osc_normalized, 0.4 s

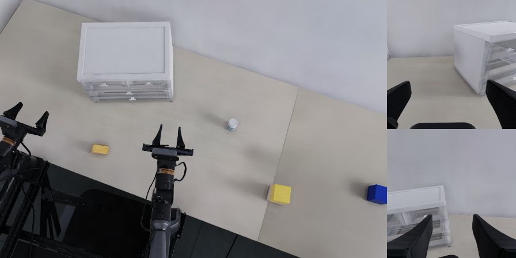R 262 -220 306, 97 26 -2, 25 -96 -11, 53. L 183 299 208, 98 1 -20, 1 -100 -3, 98. Camera -14 -393 1328, 28 9 -95, 34 -94 1

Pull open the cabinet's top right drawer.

[0.201, 0.185, -0.087, -0.040, 0.111, 0.071, -0.07, 0.000, 0.000, 0.000, 0.000, 0.000, 0.000, -1.00]
